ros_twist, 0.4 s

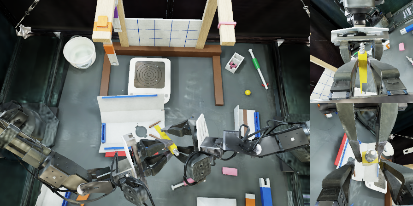R -42 -3 197, 13 88 -46, 70 25 67, 50. L -71 -9 230, 40 -91 -11, -71 -23 -67, 18. Camera -183 23 836, 36 2 -93, 5 -100 0

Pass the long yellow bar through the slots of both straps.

right_twist: {linear: {x: 0.000, y: 0.001, z: 0.002}, angular: {x: 0.00, y: 0.01, z: 0.00}}
right_gripper: {position: 0.008}
left_twist: {linear: {x: 0.000, y: 0.000, z: 0.000}, angular: {x: 0.00, y: 0.00, z: 0.00}}
left_gripper: {position: 0.004}
